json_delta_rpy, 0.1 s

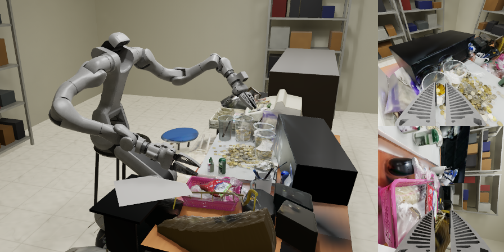R 563 -333 118, 95 6 -29, 29 2 96, 35. L 694 297 246, 67 -42 -61, -53 -85 0, 21. Camera 1020 -1665 840, -33 88 -34, 94 35 0

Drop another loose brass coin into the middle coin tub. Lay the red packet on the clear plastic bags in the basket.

{"done": true}
